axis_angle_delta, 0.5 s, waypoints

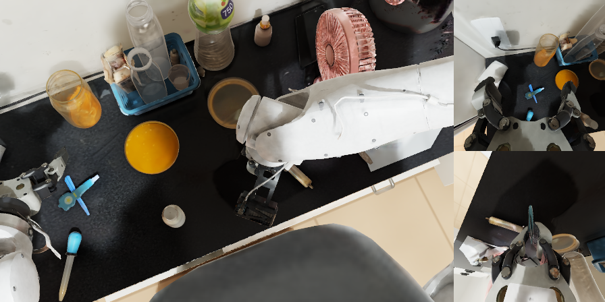R 331 -144 46, 0 -1 -100, 68 74 -1, 8. L 457 234 200, 80 -15 -58, -16 -99 3, 120. Camera 185 -6 887, 23 -9 -97, -38 -93 0

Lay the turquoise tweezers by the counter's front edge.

right position: -2.9 3.2 -0.9; rotation: 0.00 0.01 1.00 40.8; gripper: 0.0
